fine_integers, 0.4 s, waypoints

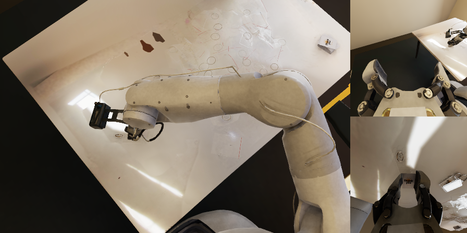R 494 -57 46, 17 15 -97, 67 -74 0, 30. L 357 446 318, 89 -37 -26, -39 -92 0, 126. Camera 191 10 1061, 24 -18 -95, -59 -81 0
49414,-5717,4626,-28376,-10917,-3240,2953,35704,44559,31781,22749,-4604,17476,12620

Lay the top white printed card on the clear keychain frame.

49535,-5229,4564,-28347,-11001,-3227,2262,35704,44559,31781,22749,-4604,17476,12620
